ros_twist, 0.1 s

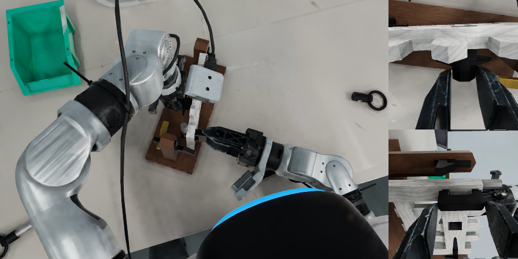R 231 -21 106, 57 82 1, 0 -1 100, 45. L 311 12 103, -8 -14 -99, -88 48 0, 20. Camera 91 48 675, 27 -8 -96, -30 -95 0

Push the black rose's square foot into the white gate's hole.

right_twist: {linear: {x: -0.010, y: 0.005, z: -0.007}, angular: {x: -0.04, y: -0.01, z: 0.04}}
right_gripper: {position: 0.000}
left_twist: {linear: {x: -0.008, y: -0.001, z: 0.000}, angular: {x: 0.04, y: -0.01, z: 0.03}}
left_gripper: {position: 0.000}
